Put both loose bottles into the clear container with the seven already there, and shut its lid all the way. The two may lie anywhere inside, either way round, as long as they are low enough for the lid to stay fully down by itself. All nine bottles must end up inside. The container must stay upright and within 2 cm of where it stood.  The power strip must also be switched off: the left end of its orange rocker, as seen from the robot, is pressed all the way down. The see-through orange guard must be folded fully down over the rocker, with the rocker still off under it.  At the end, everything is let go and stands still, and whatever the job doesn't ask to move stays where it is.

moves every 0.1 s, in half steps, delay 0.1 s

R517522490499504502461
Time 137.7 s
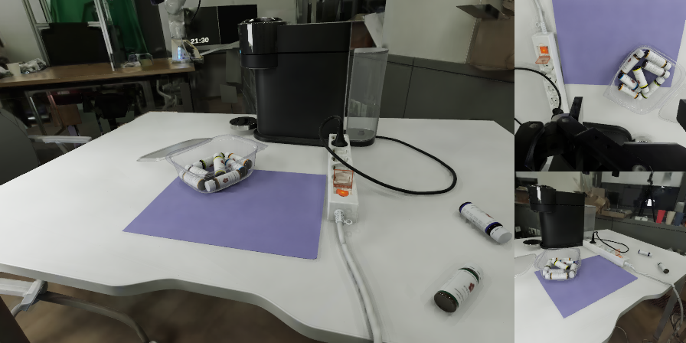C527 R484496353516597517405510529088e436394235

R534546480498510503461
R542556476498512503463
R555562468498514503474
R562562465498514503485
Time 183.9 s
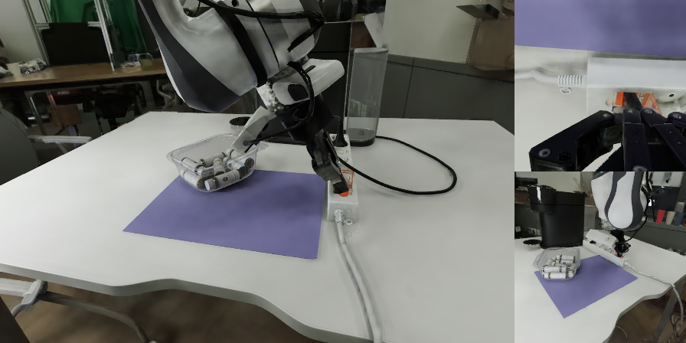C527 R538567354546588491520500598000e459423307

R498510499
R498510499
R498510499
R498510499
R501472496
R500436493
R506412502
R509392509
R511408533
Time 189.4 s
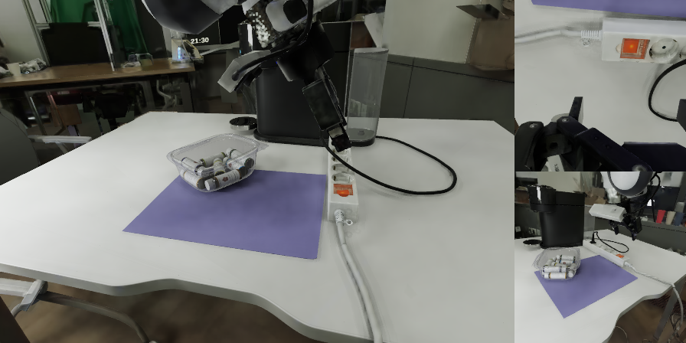C527 R537544351546588491519500598088e455408290

R502502504
hold
hold
hold
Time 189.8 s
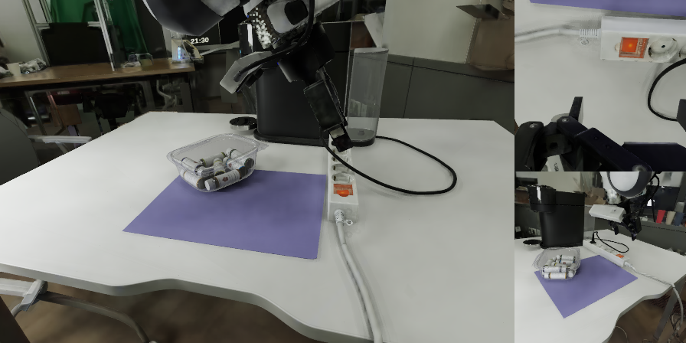C527 R537545351546588490519501598088e455408291

hold
hold
hold
hold
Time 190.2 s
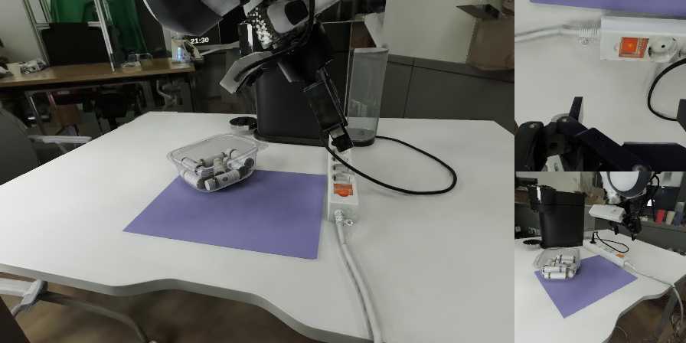C527 R537545351546588490519501598088e455408291

done
